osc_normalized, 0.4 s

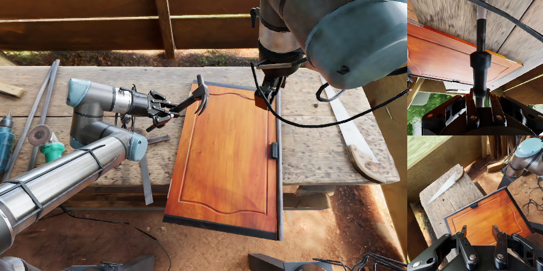R 464 -171 436, 6 -23 -97, -81 56 -18, 65. L 573 94 205, 20 -78 -60, 97 25 -1, 34. Camera 173 1 820, 44 -2 -90, -1 -100 1

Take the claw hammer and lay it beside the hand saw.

[0.163, 0.437, -0.177, -0.219, 0.273, 0.423, -0.20, -0.172, -0.463, 0.029, -0.301, -0.003, -0.324, 1.00]
